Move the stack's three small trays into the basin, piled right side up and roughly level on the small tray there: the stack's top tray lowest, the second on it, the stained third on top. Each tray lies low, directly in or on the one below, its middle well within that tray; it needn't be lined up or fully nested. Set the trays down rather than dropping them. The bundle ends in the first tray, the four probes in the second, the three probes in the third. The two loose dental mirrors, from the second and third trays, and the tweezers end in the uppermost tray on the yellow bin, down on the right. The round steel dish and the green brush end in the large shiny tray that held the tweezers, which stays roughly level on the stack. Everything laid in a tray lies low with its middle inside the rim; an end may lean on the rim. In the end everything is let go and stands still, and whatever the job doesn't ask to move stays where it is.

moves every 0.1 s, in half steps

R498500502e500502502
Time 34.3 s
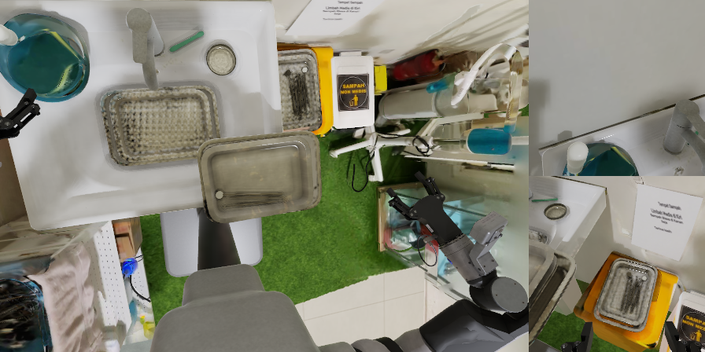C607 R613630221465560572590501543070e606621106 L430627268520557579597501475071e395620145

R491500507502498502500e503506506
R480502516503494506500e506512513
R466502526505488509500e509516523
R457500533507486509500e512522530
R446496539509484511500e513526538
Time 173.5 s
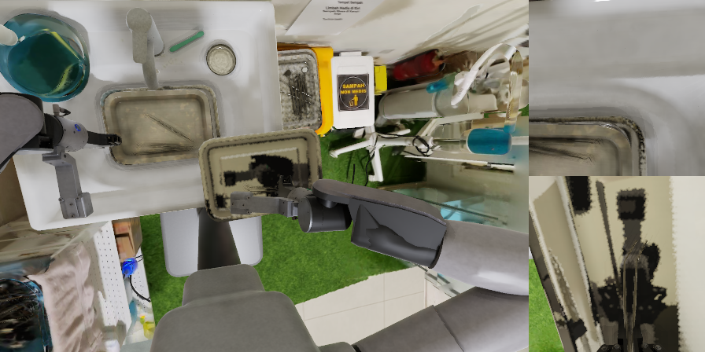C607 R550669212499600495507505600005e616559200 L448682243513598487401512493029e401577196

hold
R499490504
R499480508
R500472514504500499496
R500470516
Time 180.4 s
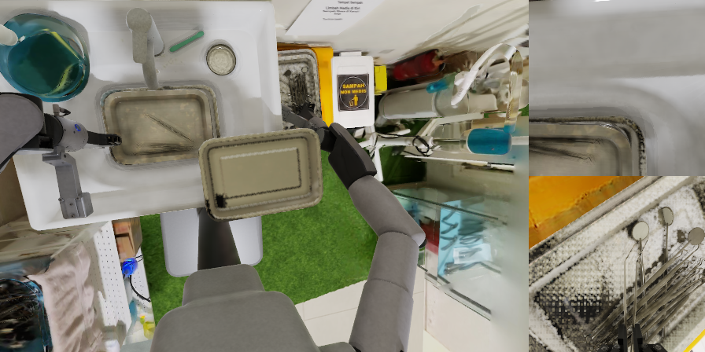C607 R594748271501590544538459583005e609628191 L448682243513598487401512493029e401577196

R500516486e495508495
R499504496
hold
hold
hold
R500502498498500500514
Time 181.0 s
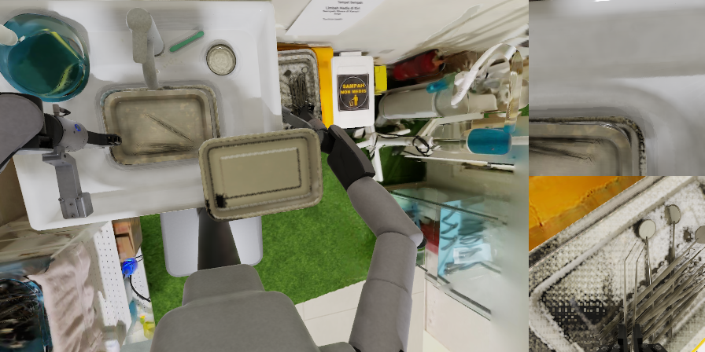C607 R594749270501590544539459582005e608629190 L448682243513598487401512493029e401577196

R500502498498500500514
R500500500500500500510
hold
hold
hold
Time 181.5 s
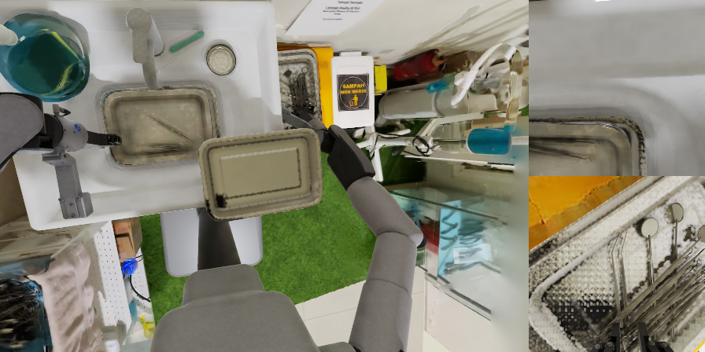C607 R594749270501590543539460583016e608629190 L448682243513598487401512493029e401577196

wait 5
R499494506e499498504
R493480519499498504500e505488511
R487456537499496506500e510474519
R483430554499494508500e515458526
R478408564498490512500e520446531
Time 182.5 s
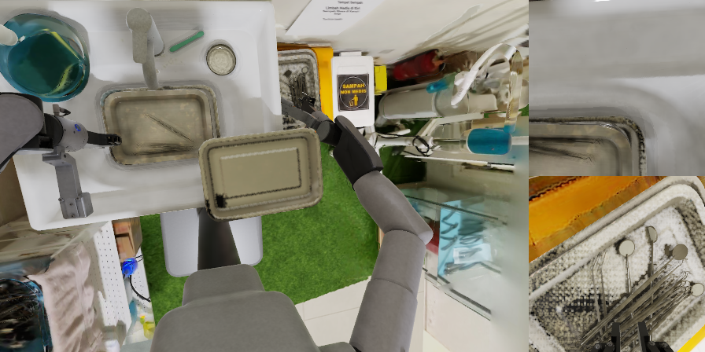C607 R590740277494591541538464585016e611622194 L448682243513598487401512493029e401577196

R477386570498488514500e524432531
R479368566498488514500e526422530
R478354558496486514500e529412524
R478342542494484515500e532406516
R480334528494484515500e533404506
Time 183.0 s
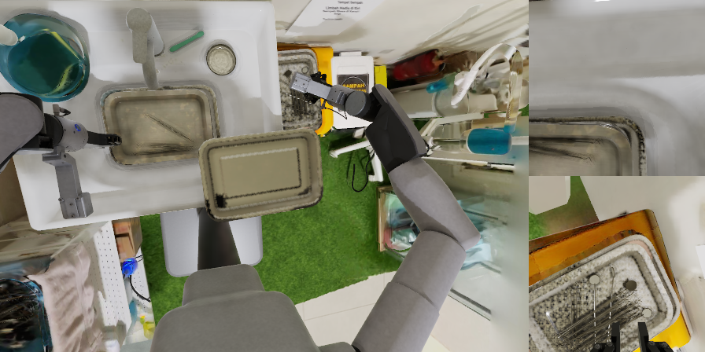C607 R583707287476591533531475592016e617603200 L448682243513598487401512493029e401577196

R485332510494484515500e533404494
R483334494494484517500e532408484
R485338476492482517500e532414474
R485344462492482517500e529422465
R484354452491484519500e527432459
